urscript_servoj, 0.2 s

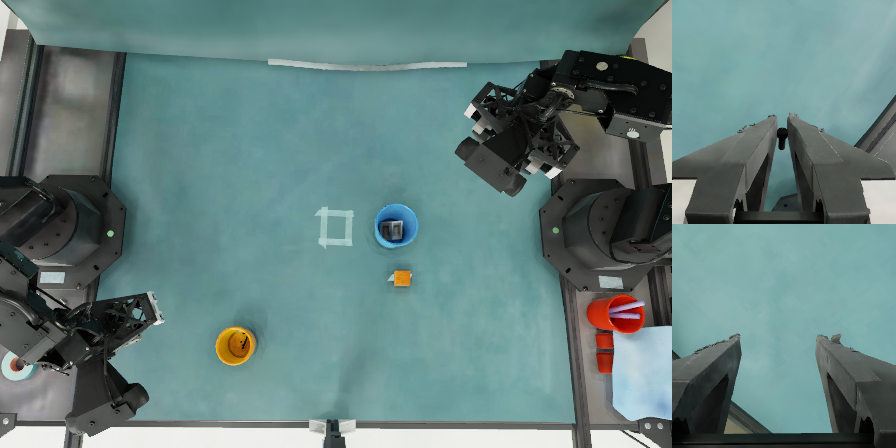R joints -27 -19 39 0 71 -77, 107 -256 155, -2 -1 -100, 65 76 -2, 40. L joints -46 -17 46 -1 63 19, -161 313 108, 2 4 -100, -42 91 3, 4. Camera -146 3 788, 21 -1 -98, 1 -100 1
servoj([-0.4697, -0.3352, 0.6847, 0.0081, 1.2369, -1.3386]) # right
rq_move(101) # right
servoj([-0.8012, -0.2895, 0.8106, -0.0103, 1.0930, 0.3321]) # left
rq_move(238) # left

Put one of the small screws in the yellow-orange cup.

rq_move(100) # right
servoj([-0.6449, -0.0885, 0.6154, 0.0009, 1.0871, 0.5443]) # left
rq_move(255) # left
